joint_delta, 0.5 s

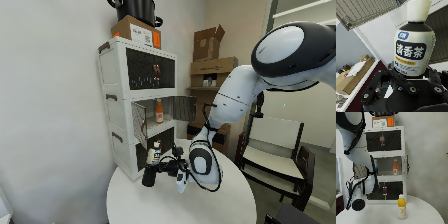R joints -23 37 25 -131 136 119 30, 620 173 192, 77 62 -14, 49 -72 -50, 66. Camera 164 339 612, 82 -51 -25, -53 -85 -1

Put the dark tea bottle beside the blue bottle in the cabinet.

R428366523566428600857460
